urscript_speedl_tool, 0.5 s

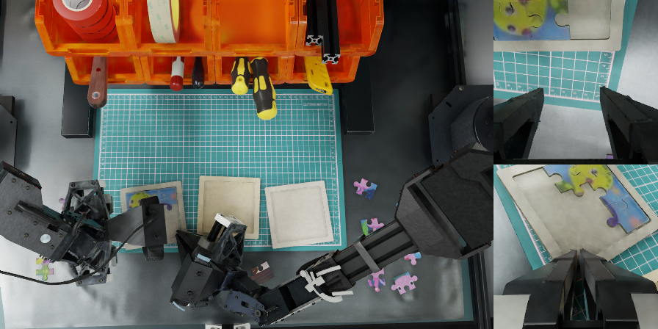R -86 772 20, -68 53 51, 44 -26 86, 0. L -214 748 29, -2 100 7, 11 7 -99, 40. Camera 790, 3 98 19, 100 -3 0

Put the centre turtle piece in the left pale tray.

speedl(in_tool([0.000, 0.000, 0.000, 0.00, 0.00, 0.00]), a=5) # right
rq_move(255) # right
speedl(in_tool([-0.128, 0.049, 0.012, -0.07, 0.02, 0.06]), a=5) # left
rq_move(71) # left
